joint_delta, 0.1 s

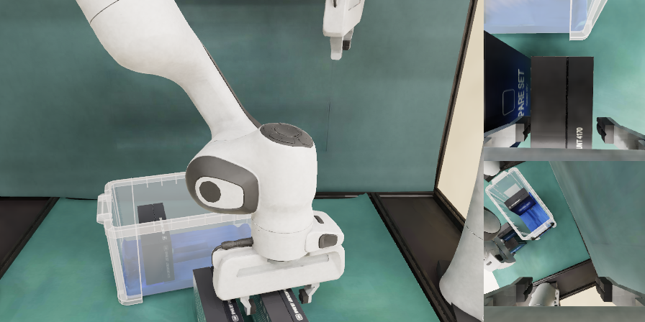R joints -14 -42 -14 -146 -10 105 33, 237 -234 411, 0 -1 -100, 92 -39 1, 78. L joints -3 32 -17 -121 18 150 -78, -66 -97 74, 0 0 -100, 24 -97 0, 78. Camera -594 -30 563, 91 -2 -42, -2 -100 0

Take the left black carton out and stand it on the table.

L508481490499488482508501
